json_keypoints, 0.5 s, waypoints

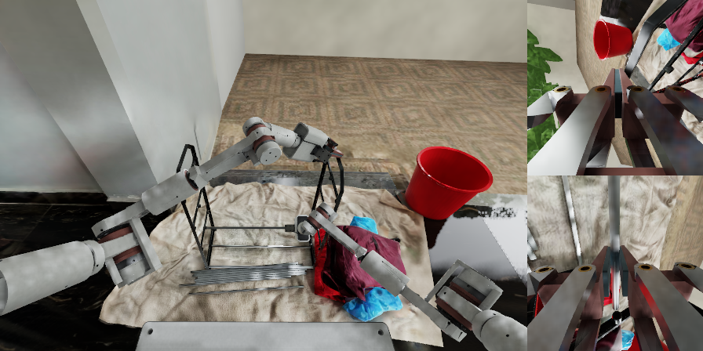R 680 -130 157, 55 -2 -84, 84 1 55, 9. L 670 -209 560, 40 -73 -55, -25 49 -84, 0. Base. Camera 113 1 1029, 71 0 -71, 0 -100 0
{"right": {"points": [614.6, -127.7, 257.5, 668.1, -130.3, 149.2, 692.1, -130.0, 164.8]}, "left": {"points": [621.6, -121.3, 625.9, 667.2, -204.5, 551.7, 672.2, -214.2, 568.4]}, "base": [0.0, 0.0, 0.000]}

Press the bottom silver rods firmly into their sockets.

{"right": {"points": [614.5, -127.9, 257.4, 669.3, -130.4, 149.9, 690.9, -130.2, 164.0]}, "left": {"points": [621.9, -123.7, 624.0, 666.3, -204.9, 547.0, 671.5, -215.1, 563.4]}}
